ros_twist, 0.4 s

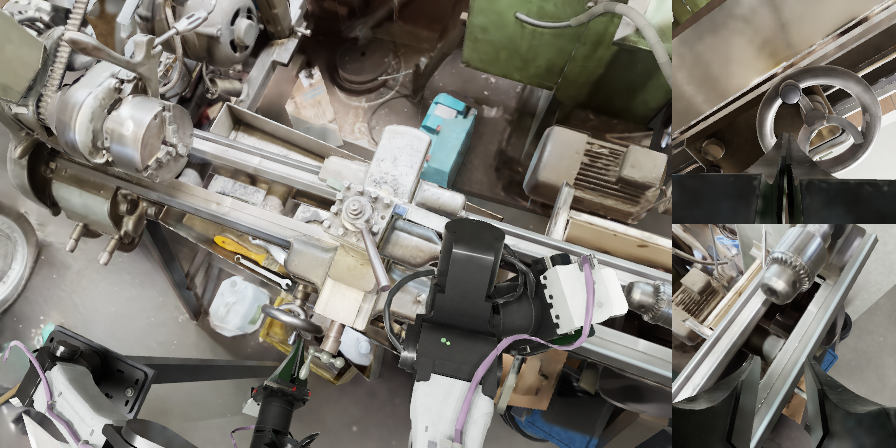R 337 -365 139, 45 -81 -38, -86 -51 6, 36. L 158 -11 -92, 90 24 -37, -1 85 52, 0. Camera 206 -220 748, 21 26 -94, 37 -92 -17

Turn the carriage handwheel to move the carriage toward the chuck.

right_twist: {linear: {x: 0.000, y: 0.000, z: -0.001}, angular: {x: 0.00, y: 0.00, z: 0.00}}
right_gripper: {position: 0.036}
left_twist: {linear: {x: 0.003, y: 0.000, z: 0.002}, angular: {x: 0.00, y: 0.00, z: 0.00}}
left_gripper: {position: 0.000}
